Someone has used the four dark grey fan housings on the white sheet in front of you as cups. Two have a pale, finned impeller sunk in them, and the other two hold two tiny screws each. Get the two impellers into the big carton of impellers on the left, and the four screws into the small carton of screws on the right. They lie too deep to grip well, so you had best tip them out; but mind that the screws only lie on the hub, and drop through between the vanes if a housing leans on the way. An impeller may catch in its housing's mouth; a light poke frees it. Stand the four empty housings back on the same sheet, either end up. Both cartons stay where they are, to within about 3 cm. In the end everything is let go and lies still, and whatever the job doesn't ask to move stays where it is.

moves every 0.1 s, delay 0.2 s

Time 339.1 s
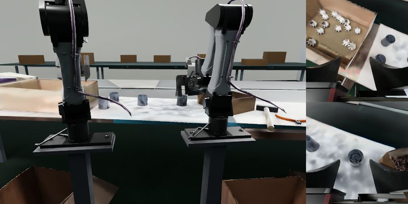C516 R539556488469526592595501531087 L409534469473545585595500530084

hold
hold
R499507506
R498515512
R496523516
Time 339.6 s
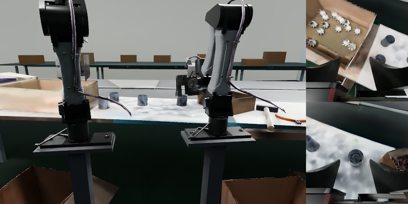C516 R539555488469524592595501532087 L409534469473545585595500530084

R496523520
R496515523
R498509524
R499503520503502499500
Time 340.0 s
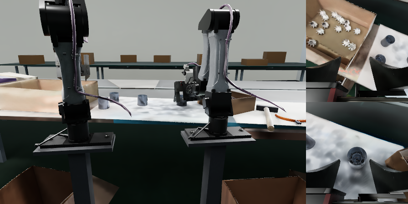C516 R537565491468528590594502533087 L409534469473545585595500530084

R501499517503503499500
R502496514503503499500
R503494513503503500500
R503494512503502500500
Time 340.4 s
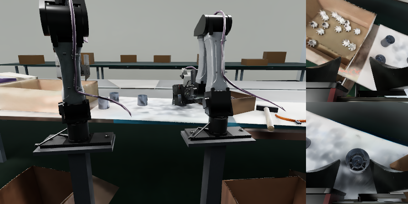C516 R535569494467528590594502534087 L409534469473545585595500530084

R503494512503502500500
R503493512503502500494
R503494511503502500494
R503494511502502500488
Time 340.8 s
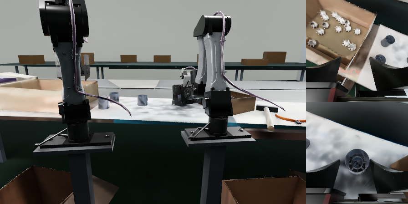C516 R535569494467528590594502533086 L409534469473545585595500530084

R503495508502502500488
R503497505501502499488
R503499502500502499488
R502499502500501500488
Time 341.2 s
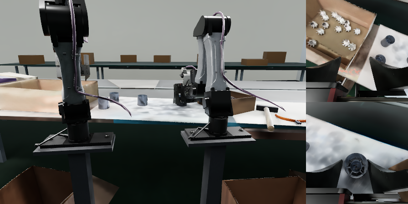C516 R535567497468526591594501533070 L409534469473545585595500530084

R501499501500500500488
R500499500500500500488
R500499500500500500488
R500499500500500500488
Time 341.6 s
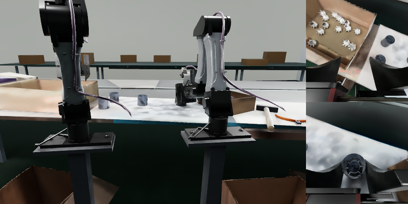C516 R536567497469526592595501532054 L409534469473545585595500530084

R500499500500500500494
R500499500500500500494
R500499499500500500494
R500499499500500500504
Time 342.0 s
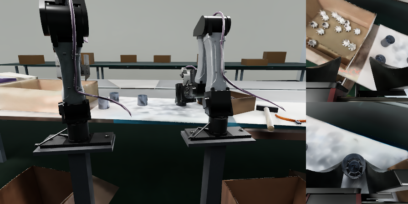C516 R536567497469526591595501532054 L409534469473545585595500530084

hold
hold
R500495499501500500490
R500491500
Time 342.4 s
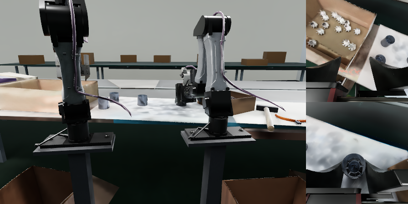C516 R536567497469526591595501532054 L409534469473545585595500530084

R500481500
R500471500
R500460502503500500490
R500454505505500500490
